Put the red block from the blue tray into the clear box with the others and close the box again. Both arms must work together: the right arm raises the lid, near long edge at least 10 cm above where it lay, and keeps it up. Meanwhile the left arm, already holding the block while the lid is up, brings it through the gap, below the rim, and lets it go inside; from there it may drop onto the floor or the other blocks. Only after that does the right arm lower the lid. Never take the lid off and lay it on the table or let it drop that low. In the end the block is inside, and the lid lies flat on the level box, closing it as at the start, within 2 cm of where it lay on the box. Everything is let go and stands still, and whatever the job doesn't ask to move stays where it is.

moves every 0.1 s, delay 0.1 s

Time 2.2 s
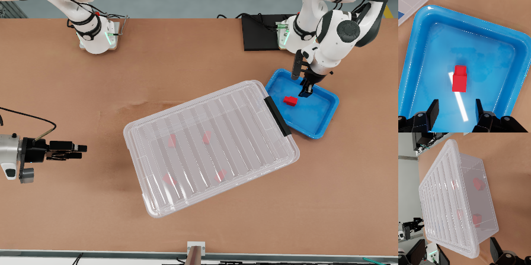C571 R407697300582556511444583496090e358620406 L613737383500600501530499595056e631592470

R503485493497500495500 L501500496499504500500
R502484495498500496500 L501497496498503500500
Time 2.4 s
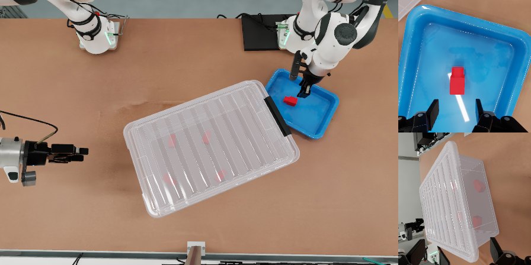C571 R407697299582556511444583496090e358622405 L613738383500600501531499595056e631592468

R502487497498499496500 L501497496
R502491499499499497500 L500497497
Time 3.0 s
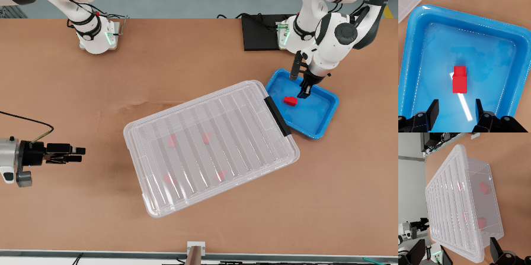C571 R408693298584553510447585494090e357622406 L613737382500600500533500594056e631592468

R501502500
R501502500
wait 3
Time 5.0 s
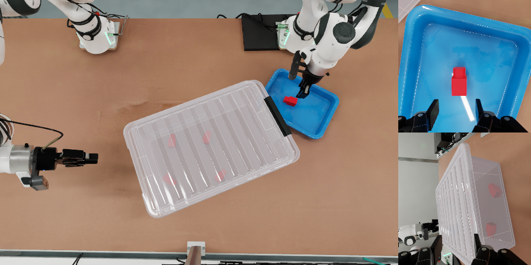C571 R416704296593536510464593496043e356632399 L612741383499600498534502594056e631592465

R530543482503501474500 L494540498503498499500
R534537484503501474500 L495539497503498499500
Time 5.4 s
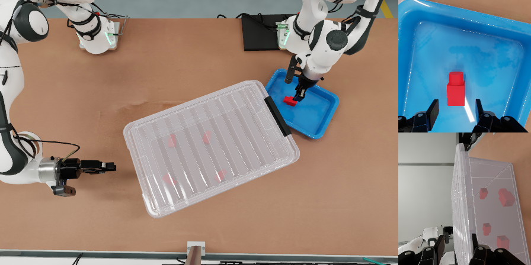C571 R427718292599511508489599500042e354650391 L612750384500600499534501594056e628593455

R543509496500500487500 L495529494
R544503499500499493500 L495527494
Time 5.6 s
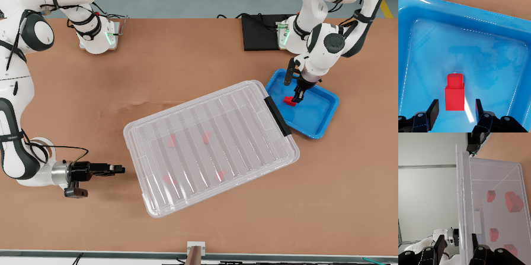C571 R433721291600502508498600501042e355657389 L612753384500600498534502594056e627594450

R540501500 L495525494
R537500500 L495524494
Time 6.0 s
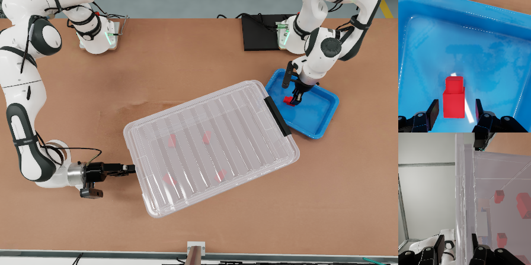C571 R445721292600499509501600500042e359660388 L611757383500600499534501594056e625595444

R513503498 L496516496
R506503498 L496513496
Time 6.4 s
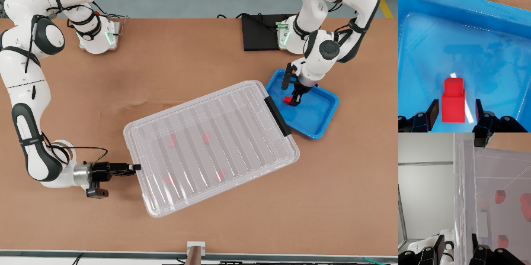C571 R447721292600500510500600500042e361660388 L612759383500600499534501594056e624596442

R502503497 L496509496
R502503498 L496509496
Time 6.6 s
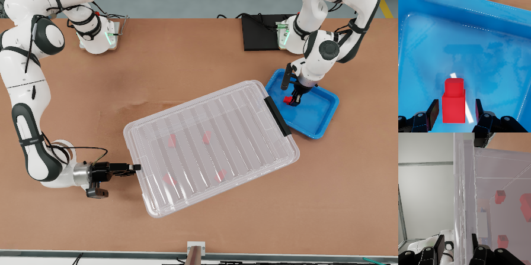C571 R447721292600500509500600500042e361660388 L611760383500600499533501594056e624596441

R502502498 L498508497
R502501499 L500505498
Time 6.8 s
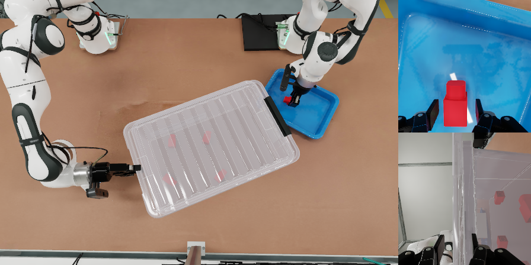C571 R448721292600500509500600500042e361660388 L610761382500600500532500595056e623597439

L501502499
hold
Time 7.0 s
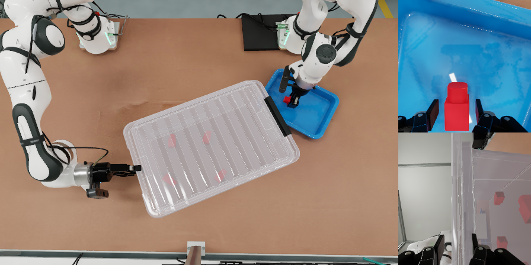C571 R448722292600500508500600500042e361661388 L610762382501600500532500595056e623598437

L501497501
L501496501
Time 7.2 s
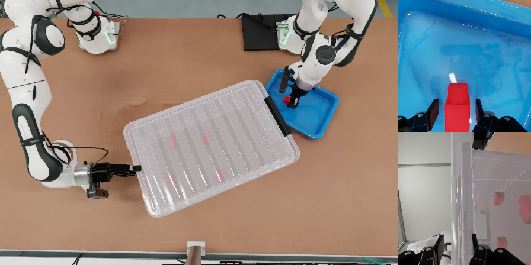C571 R448722292600500508500600500042e361661388 L610762382501600500532500595056e623598437

L501496501
L502496501
L502496501
L501496501
L501496502
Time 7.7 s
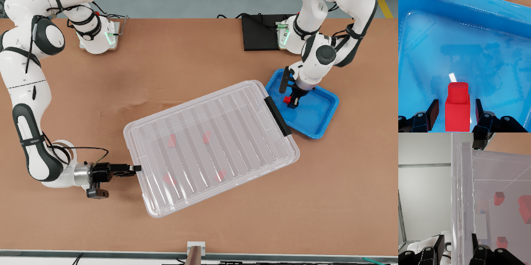C571 R448722291600500508500600500042e361661388 L610762382501600500532500595056e623598437

L500497502
L500498503
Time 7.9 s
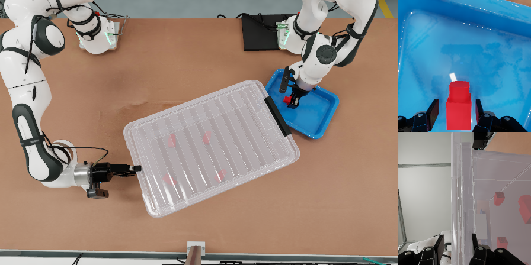C571 R448722291600500508500600500042e361661387 L610762381500600499532500595056e623598437

L501499504
L501500503
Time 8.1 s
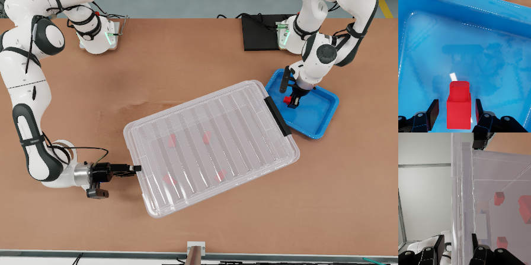C571 R448722291600500508500600500042e361661387 L610761382500600499532501595056e623597438

L501500502
hold
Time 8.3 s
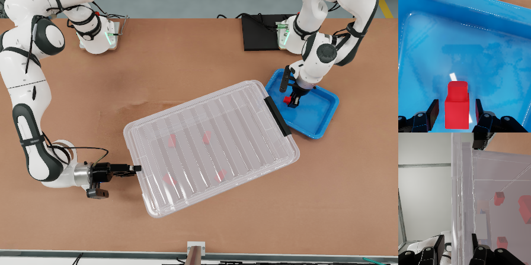C571 R448722291600500508500600500042e361661387 L611761382500600499532500595056e623597438

hold
hold
R500500501500500500460 L500501500501501500460
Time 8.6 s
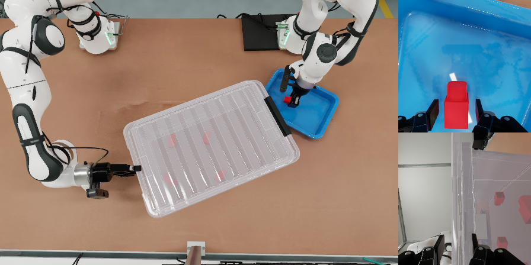C571 R448722291600500508500600500042e361661387 L611761382500600499532500595056e623597438

R500500501500500500460 L500501500501501500460
R500500501500500500460 L500501500501501500460
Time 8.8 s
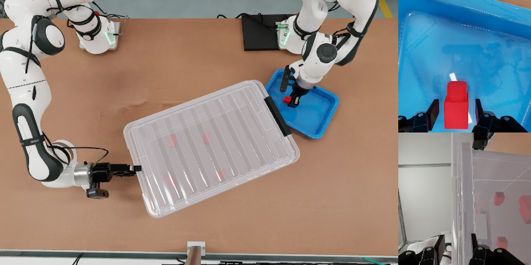C571 R448721291600500508500600500032e361661387 L610761382500600500532500595047e623597438

R499501500500500500477 L500500499500501500462
R497503500500500501491 L500500499500501500468
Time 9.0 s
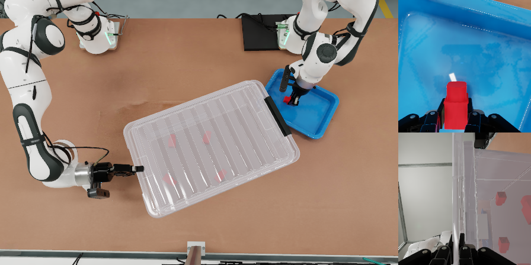C571 R449721292600499509501600500009e361661387 L610761383500600500532500595032e623597438

R497502500500500501491 L500500499500500500468
R497501500500500501491 L500500499500500500468
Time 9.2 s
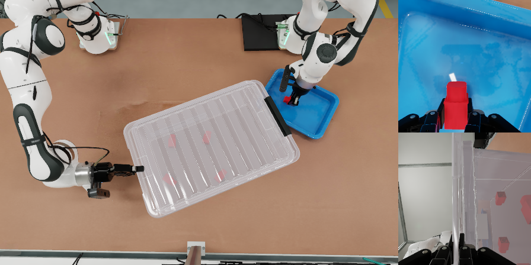C571 R449721292600499509501600500009e361661387 L610761383500600500533500595032e623597438

R497501500
R497501500
R497501500
R497501500
R496494499501500499491 L500489499
R495487499502500497491 L500478499
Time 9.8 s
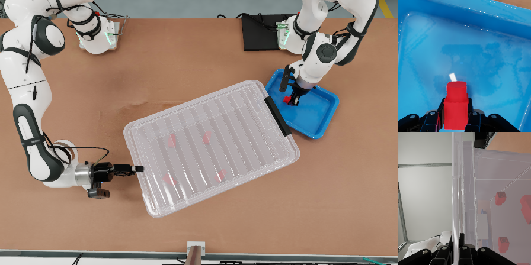C571 R449721292600499508501600500009e361661387 L610761383500600500533500595032e623597439

R494474499503500493491 L500460499500498501490
R494462499504500490491 L500445499499496501490
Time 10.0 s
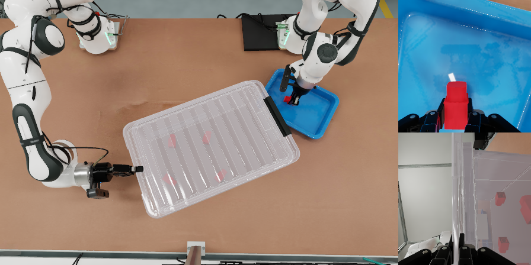C571 R447721291600499508501600501009e360661388 L611758382501600501532499595032e624596443

R495448498506500486491 L499433500499493502490
R495437498507500483491 L499428501499491503490
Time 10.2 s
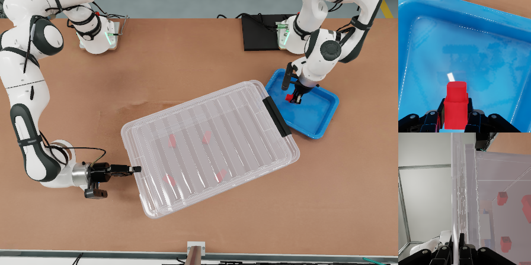C571 R446719291600497508503600502009e359661388 L611753382501600502531498595032e626594449

R496430498507499481491 L498427502499489505490
R496427499507499480491 L498428502499488506490
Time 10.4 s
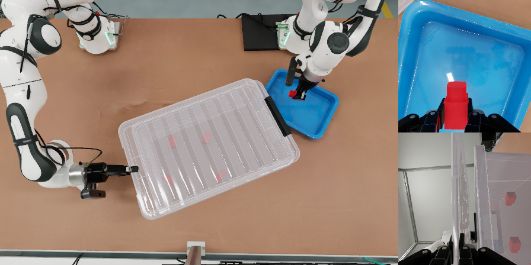C571 R445711290599489507510599505010e358660388 L611739382500600502528498596032e630592464

R495430500507499480491 L497431502499488507490
R495433500507499481491 L497432500499487508490
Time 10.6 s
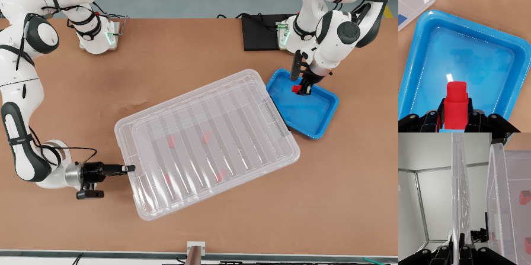C571 R444705289598484507516599507010e357659388 L611732382498600502524498597032e632593473

R496441501507499483491 L496439499499488508490
R497448502506499485491 L495445498500489508490
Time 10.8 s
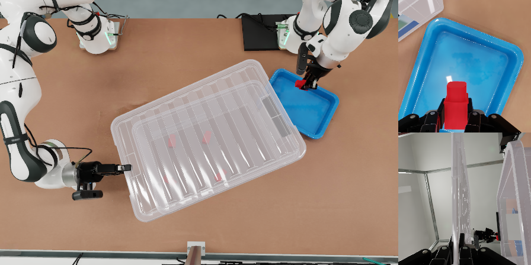C571 R443697289597476507523597510010e355659388 L611719382493600502519499598032e635595484

R499460503505499488491 L495464497500491506490
R500469504504499491491 L496481497500494505490
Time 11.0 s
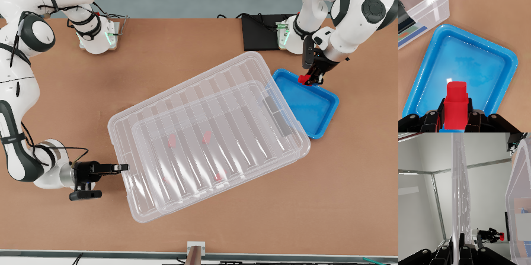C571 R442693288596472506527596511010e355658388 L611712383490600501515500599032e636596490

R501475505503500492491 L496494497500495503490
R501478505503500493491 L496501497501496502490
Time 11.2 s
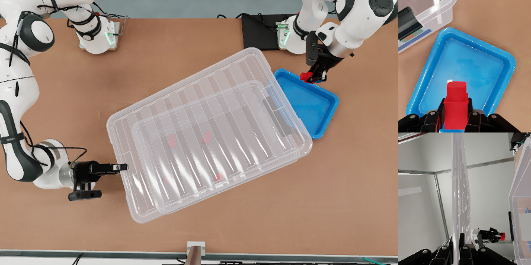C571 R442693288596471506528595512010e355658388 L611710382489599501514501599032e637597492

R501478505503500493491 L496502497501496502490
R501478505502500494491 L496502497501496502490
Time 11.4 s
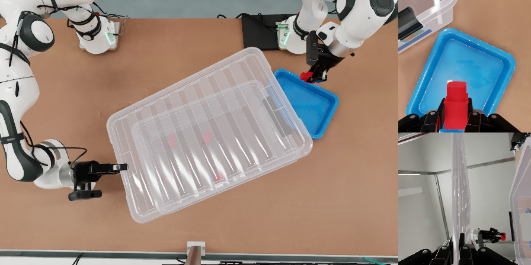C571 R442692288595470506529595512010e354658389 L611710383489599501514501599032e637597492

R501480505502499495491 L497502497501497501490
R500486504501499497491 L498502497
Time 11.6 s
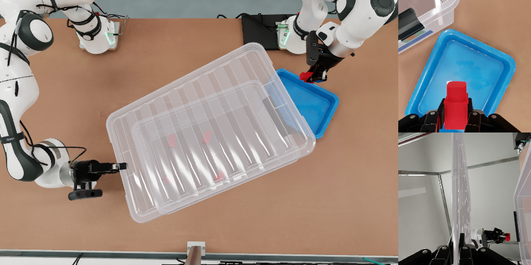C571 R443689289594467506532594513010e354657389 L610710383488599501512500599032e637597492

R500493502 L498502497
L499501497
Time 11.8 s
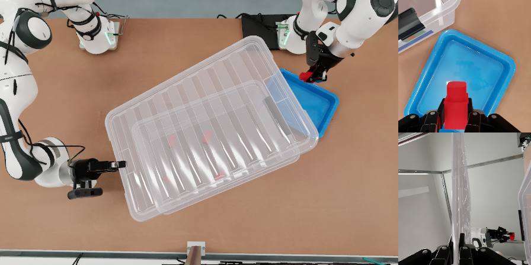C571 R443687289594466506533593513010e354656389 L610710383488599501511500599032e637597491

R500503499 L499501496
R500503499 L499500496
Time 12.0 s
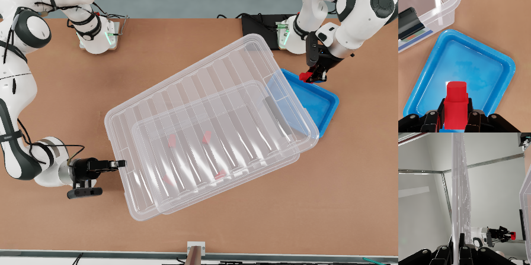C571 R443686290594466506533593514010e354655389 L610710382488599502511499599032e637596491

R500503498 L499500497
R500502498 L499500498
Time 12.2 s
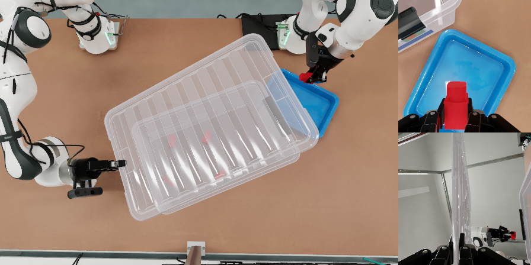C571 R443686290594466506533593514010e354655389 L610710382488599502511499599032e637596490

R500502498
R500502498
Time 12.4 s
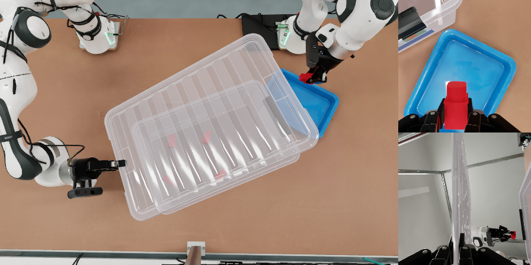C571 R443686290594466506533593514010e354655389 L610710382488599502511499599032e637596490

R500502498
R500502498
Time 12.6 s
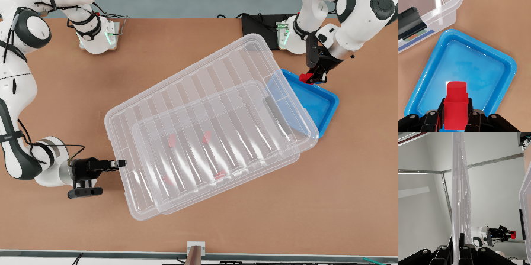C571 R442687290594466506533593514010e354655389 L610710381488599502511500599032e637596490

R500502498
R500502498
R500502498
R500501498
R500501498
hold
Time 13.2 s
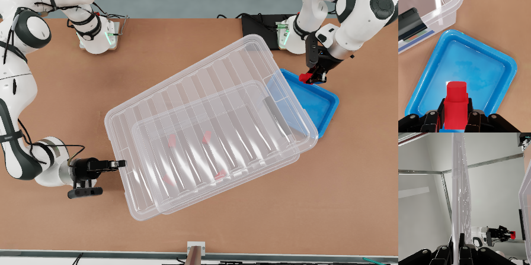C571 R442687290594466506533593514010e354656389 L610710381488599502511500599032e637596490

hold
hold
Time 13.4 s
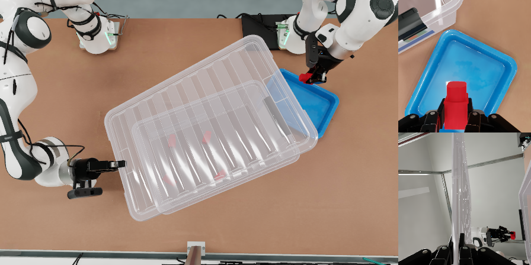C571 R442687289594466506533593514010e354656389 L610710381488599502511500599032e637596490

R502499500
R502499501
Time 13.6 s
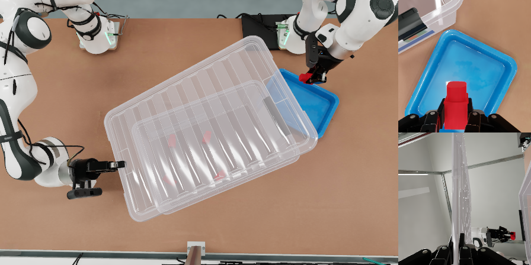C571 R442687289594466506533593514010e354656389 L610710381488599502511500599032e637596490

R502499501
hold
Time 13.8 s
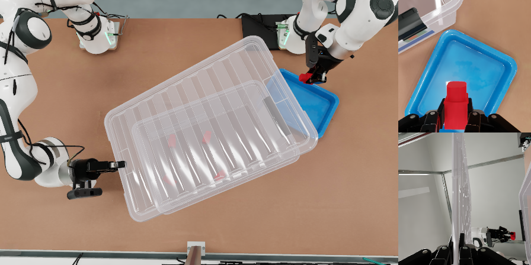C571 R442687289594466506533593514010e354656389 L610710381488599502511500599032e637596490

hold
hold
